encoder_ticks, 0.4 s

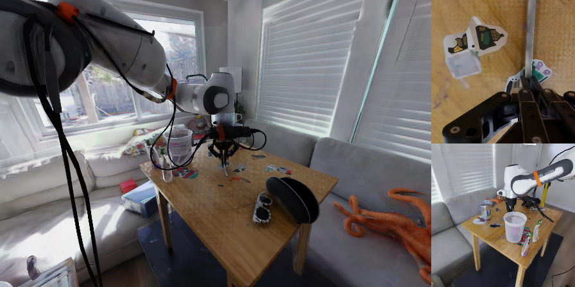R joints -7 21 12 -98 -6 118 -43, 652 33 13, 0 -1 -100, -77 64 -1, 6. Camera 200 -388 357, 64 66 -38, 71 -70 -3
1966,2284,2182,934,1984,3394,1558,6

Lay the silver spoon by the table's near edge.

1925,2159,2175,838,2018,3366,1499,0
